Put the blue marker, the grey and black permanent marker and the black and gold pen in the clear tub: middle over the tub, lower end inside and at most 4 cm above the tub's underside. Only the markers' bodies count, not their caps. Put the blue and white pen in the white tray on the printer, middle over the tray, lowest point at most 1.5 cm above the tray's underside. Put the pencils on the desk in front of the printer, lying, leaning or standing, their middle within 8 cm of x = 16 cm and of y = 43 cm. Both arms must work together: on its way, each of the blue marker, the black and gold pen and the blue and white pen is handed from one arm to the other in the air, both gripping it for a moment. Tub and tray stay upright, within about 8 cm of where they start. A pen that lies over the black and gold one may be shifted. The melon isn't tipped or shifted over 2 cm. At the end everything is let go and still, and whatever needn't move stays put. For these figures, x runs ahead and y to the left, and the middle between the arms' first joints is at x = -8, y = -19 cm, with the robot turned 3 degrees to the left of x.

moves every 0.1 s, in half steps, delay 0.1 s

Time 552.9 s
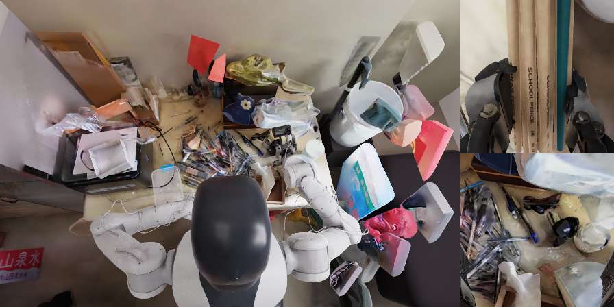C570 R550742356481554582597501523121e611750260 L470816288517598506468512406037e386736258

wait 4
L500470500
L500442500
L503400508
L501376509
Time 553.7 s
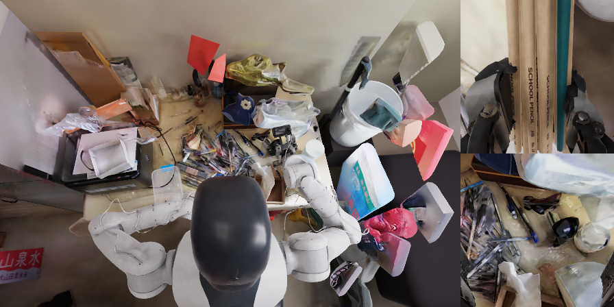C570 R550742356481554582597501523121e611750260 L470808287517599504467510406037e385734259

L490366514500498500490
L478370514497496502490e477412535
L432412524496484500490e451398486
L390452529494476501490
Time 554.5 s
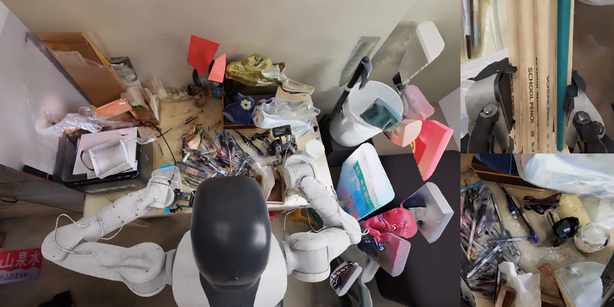C570 R550742356481554582597501523121e611750260 L442780292517598504491505401037e370705242

L366502508510466505490
L366502508506468506490
L365502507502470503490
L366502504501472502490
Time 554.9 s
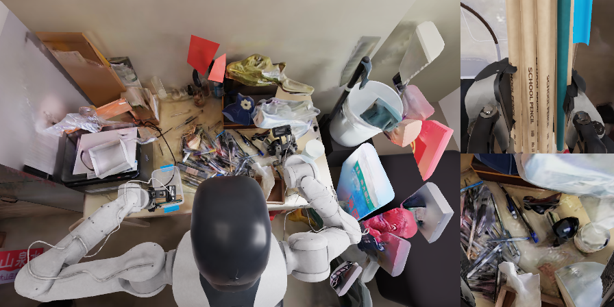C570 R550742356481554582597501523121e611750260 L415781294513598514513512402037e369691222

L363502501501474502490
L363500496501478502490
L362500495502482503490
L363498492504484502490e509470485
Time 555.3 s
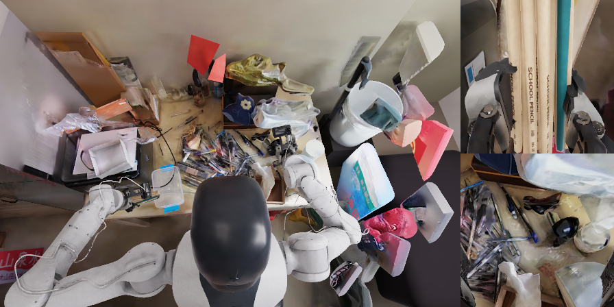C570 R550742356481554582597501523121e611750260 L389781295510598517528513405037e371685214

L365500488504486502490e508470495
L362500483502488503490
L374528484501488502490
L385554487502488503490
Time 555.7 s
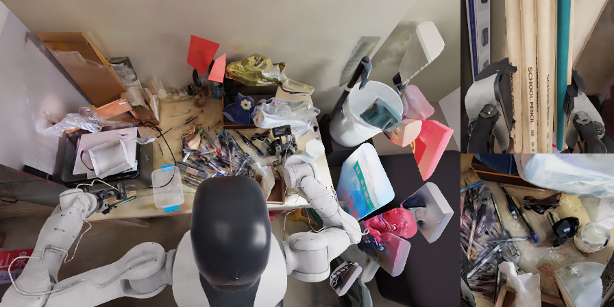C570 R550742356481554582597501523121e611750260 L362782293508598520535516408037e372682213

L431576491501494502490
L465580493
L491564496
L493546497
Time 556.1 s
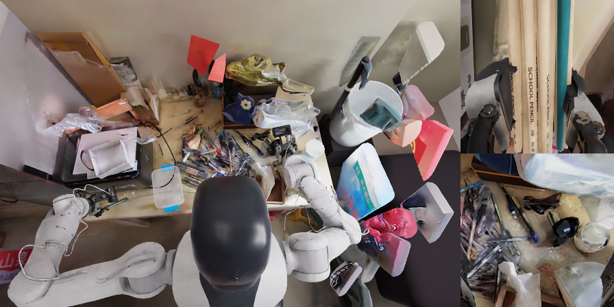C570 R550742356481554582597501523121e611750260 L349796292506598521538517409037e370687218

L496522500
L500506500
hold
hold
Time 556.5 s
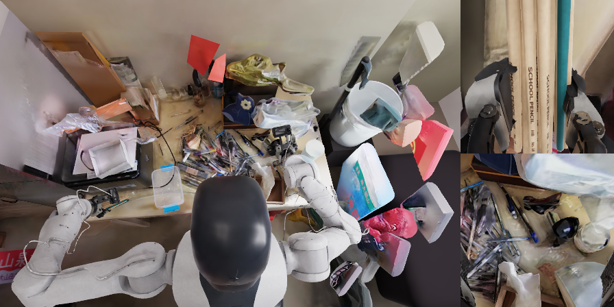C570 R550742356481554582597501523121e611750260 L349801291506598521538517409037e369689221

L499512503
L499524503
L502544499
L499556498
L501552497
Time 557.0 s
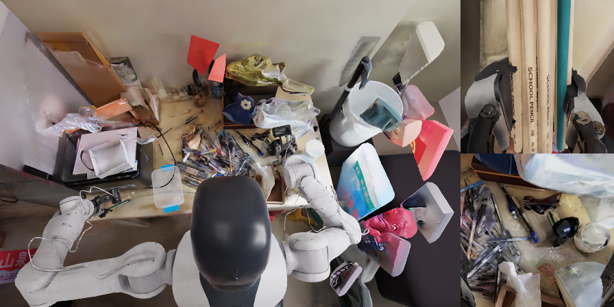C570 R550742356481554582597501523121e611750260 L349807292506597522538518409037e368692223

L498542497
L499530498
L499522498
L500510500
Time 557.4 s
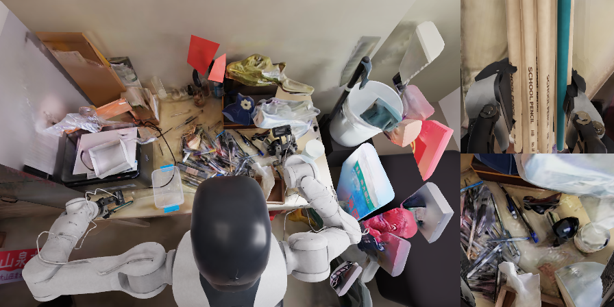C570 R550742356481554582597501523121e611750260 L349814291506598521539517409037e368696226

hold
hold
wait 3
L499502498500500500527
L499502498500500500527
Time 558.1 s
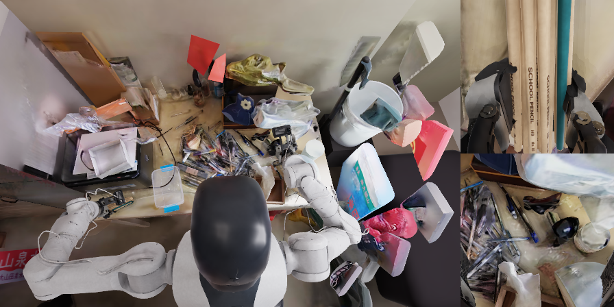C570 R550742356481554582597501523121e611750260 L349815292506597521539518409038e368697227

L499500498499500498523
L498498501500500500506
hold
L502498503
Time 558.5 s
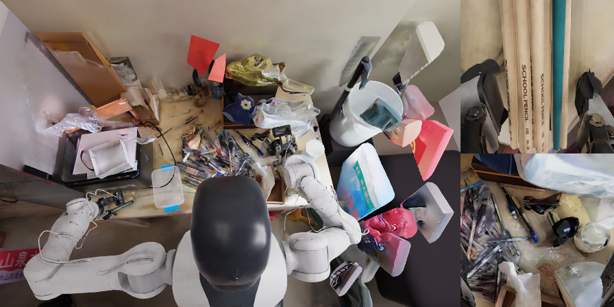C570 R550742356481554582597501523121e611750260 L349816291506598521539517409062e368697227

L502496503
L504468502
L504438502
L503396508
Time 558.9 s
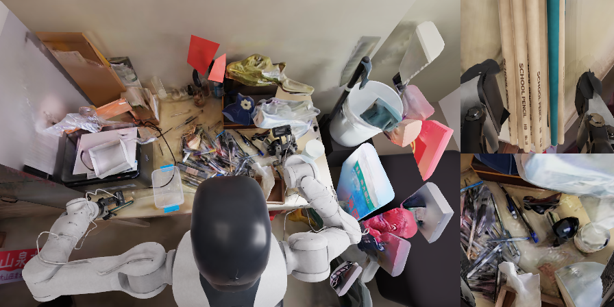C570 R550742356481554582597501523121e611750260 L349813290506598520538516409062e368694225

L508374509
L541380517503506501500
L574398520501512502500
L610438525498516501500
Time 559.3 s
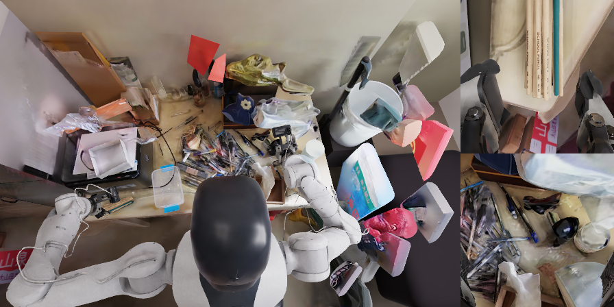C570 R550742356481554582597501523121e611750260 L355791291506598519536516408062e370685217

L623468527498520504500e503482505
L636486525497522502500e497494521
L634492522496522500500
L636494528496524500500
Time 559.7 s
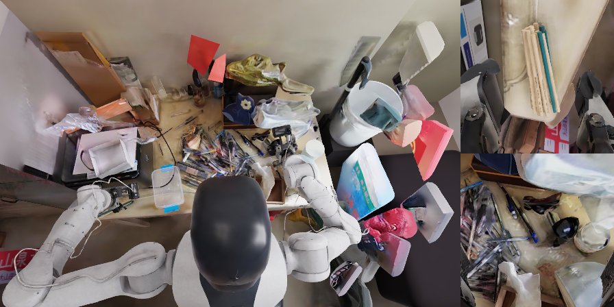C570 R550742356481554582597501523121e611750260 L378785296505599515525514404062e370684218

L633494535495526503500
L633494539497526502500
L634492544496526500500
L631490547496528500500
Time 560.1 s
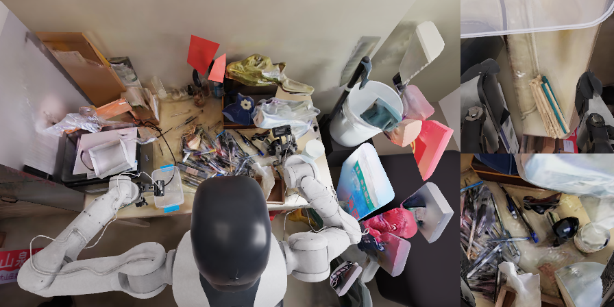C570 R550742356481554582597501523121e611750260 L404785301503600509508509401063e368696229

L631490555498530501500
L629492556497530502500
L626494553495528503500
L624494554497528502500
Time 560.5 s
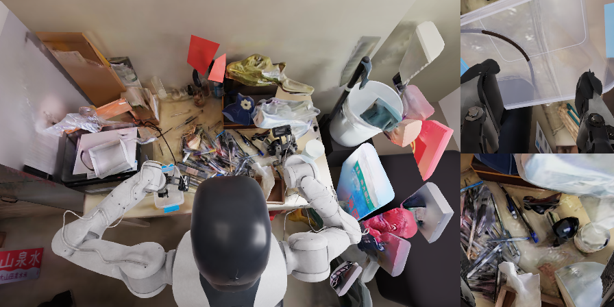C570 R550742356481554582597501523121e611750260 L430785310502600504488504401063e374714252

L624496554497528502500
L601534545495522503500
L580570537498518504500
L545588515497510502500e545522538
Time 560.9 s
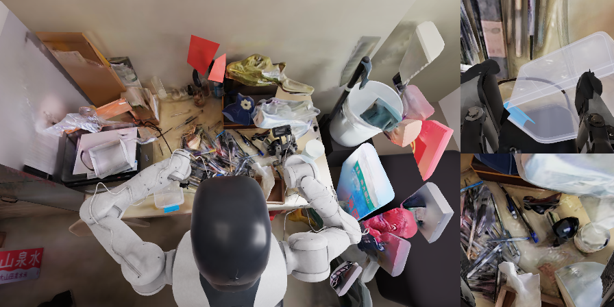C570 R550742356481554582597501523121e611750260 L452789320500600501471501404063e387719274

L521588499e522512517
L498564501
L501544497
L502520499
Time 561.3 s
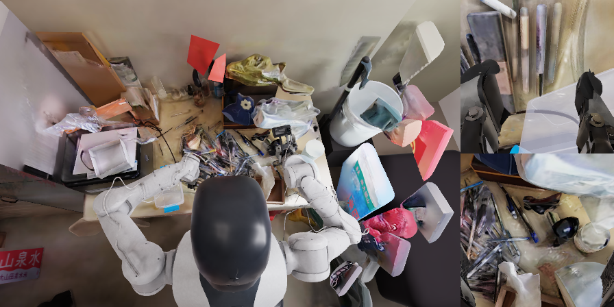C570 R550742356481554582597501523121e611750260 L456804321499600500468500405063e393723278

L501506497e499488506
Le497484507
L498496504
L498498504
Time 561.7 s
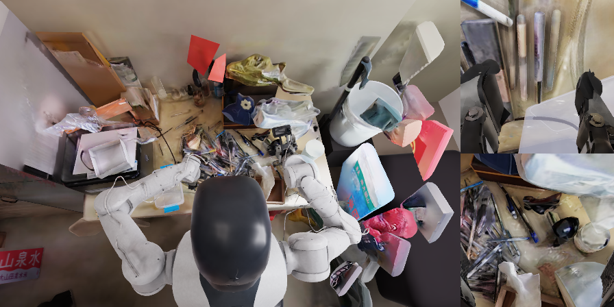C570 R550742356481554582597501523121e611750260 L457806321500600500468499405063e393723279

hold
hold
L497506502499500498460
L495512503499502498460
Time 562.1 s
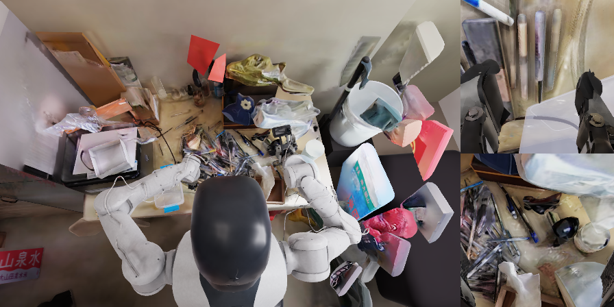C570 R550742356481554582597501523121e611750260 L457806321500600500468500405056e393723279

L488526503500504500467
L486534504500504500487e500488507
L491538501e505486511
L489534505501502502500
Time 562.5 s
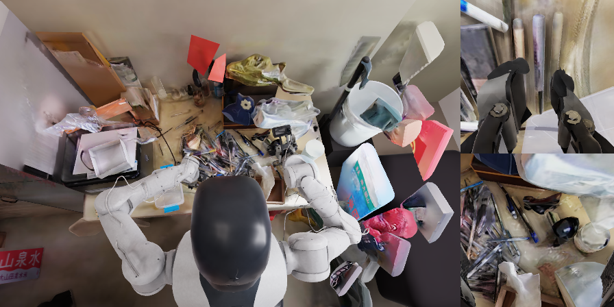C570 R550742356481554582597501523121e611750260 L455812321500600499466500406018e394723279

L497528502
L499524498
L502516499e506484513
L501510497e506476517
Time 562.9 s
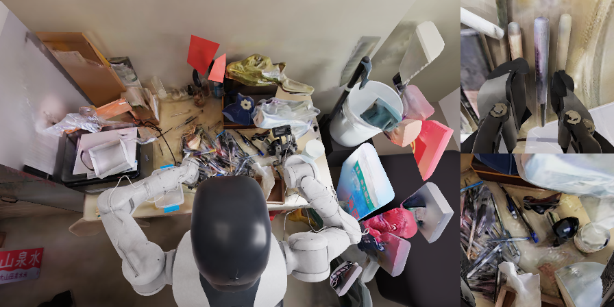C570 R550742356481554582597501523121e611750260 L454818322500600500465500406018e395723280

L498504501
L497502499
L497502499
L496504498
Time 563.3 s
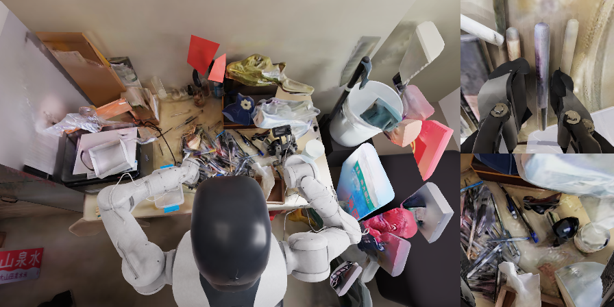C570 R550742356481554582597501523121e611750260 L455818322500600500465500406017e395721282

L496504498
L496502498
L496502498
L496504498
L496504498
L496502498
L496502498
L496504498
L496504498
R500500500500500500460 L496504498498500501483
R500500500500500500460 L497504495498500501483
R500500500500500500460 L497504495500500500493
R500500500500500500460e513486501 L497504495500500500493e499490503
